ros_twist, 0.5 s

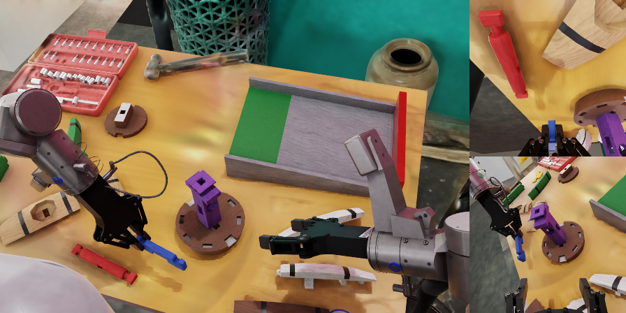R 342 -164 127, 24 85 -47, 71 -49 -51, 70. L 328 61 69, -15 -47 -87, 94 -33 1, 10. Camera 12 -202 725, 60 17 -78, 19 -98 -8

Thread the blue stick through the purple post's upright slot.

right_twist: {linear: {x: 0.000, y: 0.000, z: 0.000}, angular: {x: 0.00, y: 0.00, z: 0.00}}
right_gripper: {position: 0.070}
left_twist: {linear: {x: -0.021, y: -0.008, z: 0.005}, angular: {x: 0.00, y: 0.01, z: 1.37}}
left_gripper: {position: 0.000}
